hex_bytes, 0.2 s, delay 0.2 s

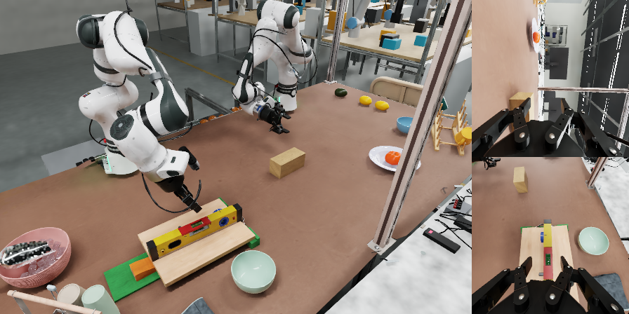R -142 654 738, 39 89 23, 52 -1 -85, 68. L 247 712 1367, 60 -1 -80, 0 -100 1, 73. Camera 857, -1 55 84, 100 1 0

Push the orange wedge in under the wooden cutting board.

7F87FC80F8037F97F73D6800800800800800800314
